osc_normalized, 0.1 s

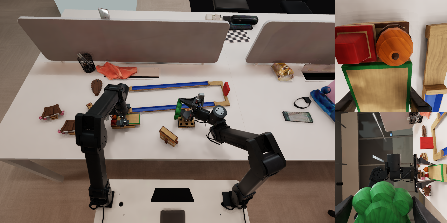R 380 -30 223, 43 90 6, -5 9 -99, 70. L 394 255 49, 0 0 -100, 100 6 0, 63. Camera -93 41 915, 53 -2 -85, 0 -100 2

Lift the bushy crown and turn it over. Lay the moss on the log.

[0.000, 0.000, 0.000, 0.000, 0.000, 0.000, 0.35, -0.008, 0.000, -0.007, -0.002, 0.008, 0.000, 0.49]
